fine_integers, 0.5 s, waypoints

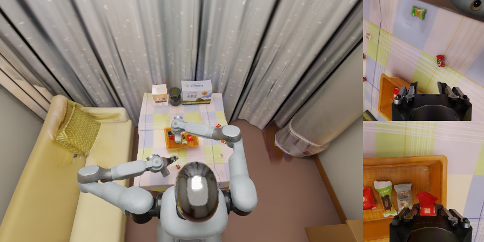R 564 102 81, 22 21 -95, -4 98 21, 31. L 363 79 97, 38 -40 -83, -30 80 -52, 44. Camera -125 44 1415, 53 -2 -85, -5 -100 -1
56385,10180,8113,-292,29018,3160,3083,36308,7858,9714,-5721,26945,-7076,4434

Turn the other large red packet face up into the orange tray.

56064,10233,2138,-291,29068,3114,1609,33897,6560,6431,-6743,28934,-801,4350
